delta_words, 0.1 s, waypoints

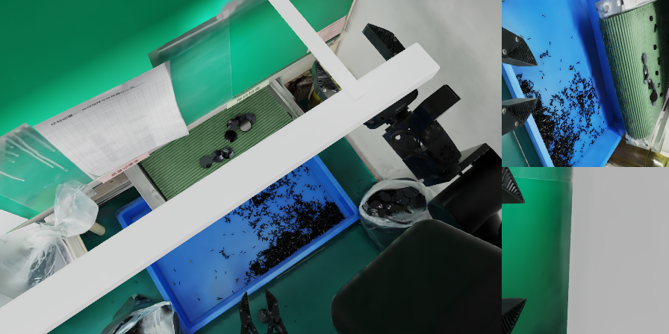R 136 604 412, -60 -14 79, 80 -5 60, 103. L 14 1068 15, -14 55 82, 99 0 17, 40. Camera 1214, 0 95 30, 100 0 0

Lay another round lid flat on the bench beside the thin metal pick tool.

R right 1 tipaway 0 L left 40 up 39 away 73 tipnear 1 cw 10 tipleft 1 open 1
